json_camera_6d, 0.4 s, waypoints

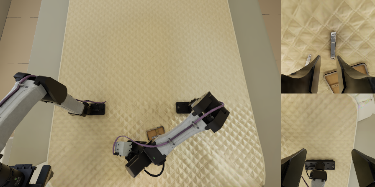R -351 281 475, -1 69 73, -100 2 -3, 87. L -19 290 738, -47 21 86, 10 -95 29, 31. Camera 852, 0 -26 -97
{"right": {"position": [-0.351, 0.281, 0.475], "rotation": [0.035, 0.727, -0.686, -0.999, 0.020, -0.031], "gripper": 0.087}, "left": {"position": [-0.019, 0.290, 0.738], "rotation": [-0.877, -0.222, -0.426, 0.102, -0.953, 0.285], "gripper": 0.031}}

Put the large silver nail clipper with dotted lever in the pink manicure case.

{"right": {"position": [-0.351, 0.281, 0.475], "rotation": [0.036, 0.727, -0.686, -0.999, 0.020, -0.031], "gripper": 0.087}, "left": {"position": [-0.021, 0.287, 0.756], "rotation": [-0.880, -0.228, -0.417, 0.133, -0.960, 0.245], "gripper": 0.032}}
